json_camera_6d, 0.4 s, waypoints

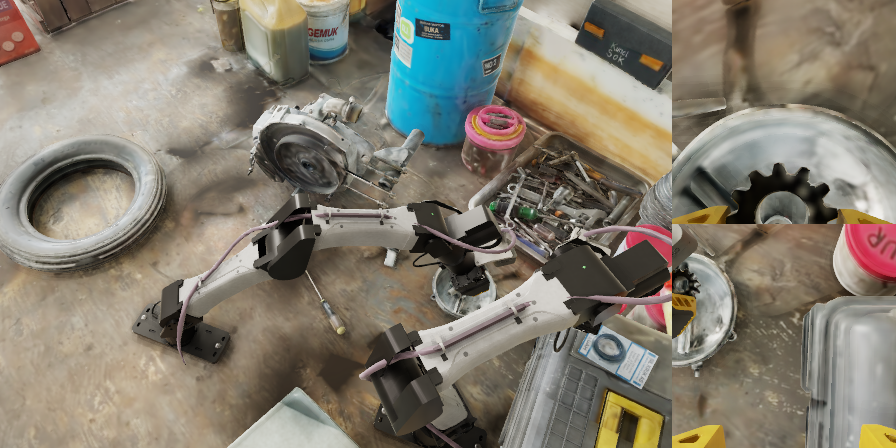R 354 120 806, 21 13 97, 90 37 -25, 46. L 292 110 1045, 54 43 72, 17 78 -60, 35. Camera 983, 0 -59 -80
{"right": {"position": [0.354, 0.120, 0.806], "rotation": [0.386, -0.922, 0.037, 0.897, 0.366, -0.247], "gripper": 0.046}, "left": {"position": [0.292, 0.110, 1.045], "rotation": [0.820, -0.452, -0.351, 0.175, 0.782, -0.598], "gripper": 0.035}}

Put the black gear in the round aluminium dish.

{"right": {"position": [0.354, 0.120, 0.806], "rotation": [0.385, -0.922, 0.037, 0.898, 0.365, -0.246], "gripper": 0.047}, "left": {"position": [0.301, 0.112, 1.053], "rotation": [0.818, -0.454, -0.353, 0.187, 0.791, -0.583], "gripper": 0.000}}
